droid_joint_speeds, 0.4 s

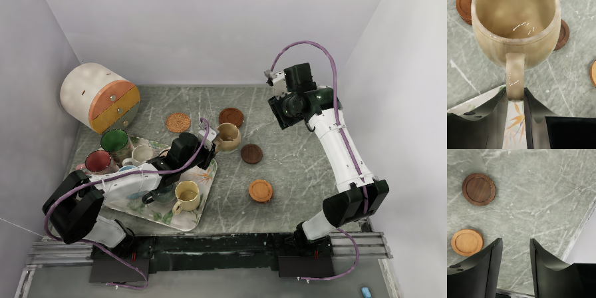R joints 16 89 99 -65 5 -16, 348 -231 275, 58 7 -81, 43 -87 23, 32. L joints -46 84 44 13 -3 0, 300 9 141, 66 -61 -43, -68 -74 0, 16. Camera -177 5 958, 51 -4 -86, -2 -100 4

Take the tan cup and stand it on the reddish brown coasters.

[-0.42, -0.23, -0.24, -0.03, -0.34, -0.25, 0.65, 0.09, 0.28, 0.27, 0.01, 0.08, 0.04, 1.00]
